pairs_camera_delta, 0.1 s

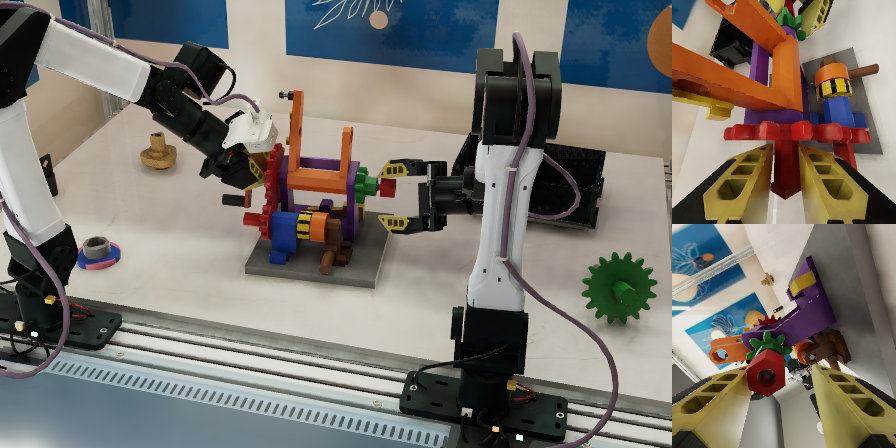R 74 -42 1311, -91 0 43, 2 100 5, 55. L -111 -78 1347, 72 50 48, -18 80 -57, 22. Camera 756, 0 -85 -52

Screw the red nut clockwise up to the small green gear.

R: position x=+1 y=-11 z=-1 rotation rx=+17.6 ry=+2.5 rz=-3.4 grip=+1 | L: position x=+0 y=+0 z=+0 grip=-22
